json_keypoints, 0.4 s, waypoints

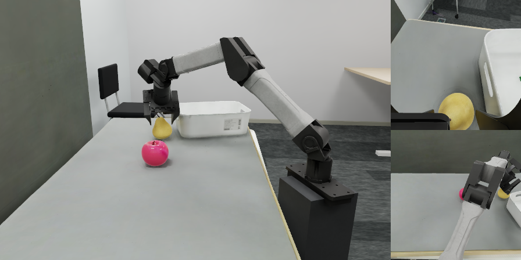R 496 309 65, 71 -10 -70, -14 -99 0, 74. Camera -662 550 393, 91 -29 -29, -31 -95 0
{"arm": {"points": [410.7, 321.0, 148.6, 502.2, 355.6, 64.8, 489.3, 262.5, 64.9]}}

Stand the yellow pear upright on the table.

{"arm": {"points": [416.5, 321.9, 124.1, 508.3, 353.5, 39.4, 493.5, 261.0, 40.7]}}
